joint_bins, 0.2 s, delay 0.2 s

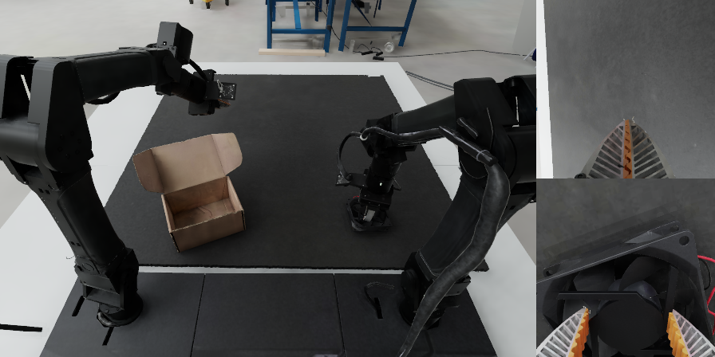R joints 10 93 49 -46 0 -66, 254 -248 46, 1 0 -100, 96 -29 1, 48. L joints -13 97 81 -29 22 86, 443 118 236, 54 -52 -66, -73 11 -68, 0. Camera -214 -10 626, 70 2 -71, 2 -100 -1

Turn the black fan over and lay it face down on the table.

128 128 128 128 128 128 10 143 157 157 87 133 143 0
